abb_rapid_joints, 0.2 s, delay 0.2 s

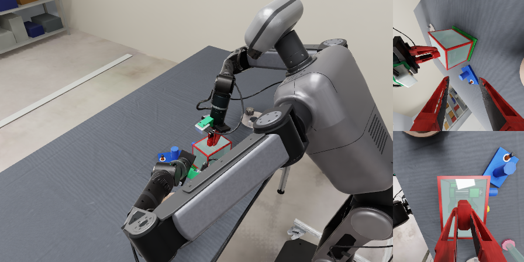R joints 26 166 -52 -24 -86 39, 301 13 133, 7 24 -97, 96 -28 0, 20. L joints -9 108 -43 26 24 112, 306 176 138, 23 -76 -61, 8 64 -76, 51. Camera -140 808 906, 42 -66 -63, -84 -54 0
T_ROB_R: MoveAbsJ [26.3,165.8,-52.4,-24.0,-85.7,38.8], vmax, fine, tool0;
T_ROB_R: g_MoveTo 20.1;
T_ROB_L: MoveAbsJ [-8.7,107.5,-42.6,26.0,24.4,112.0], vmax, fine, tool0;
T_ROB_L: g_MoveTo 50.9;

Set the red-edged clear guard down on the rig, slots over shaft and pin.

T_ROB_R: MoveAbsJ [25.6,165.5,-52.4,-24.6,-85.7,38.2], vmax, fine, tool0;
T_ROB_R: g_MoveTo 0.0;
T_ROB_L: g_MoveTo 51.5;
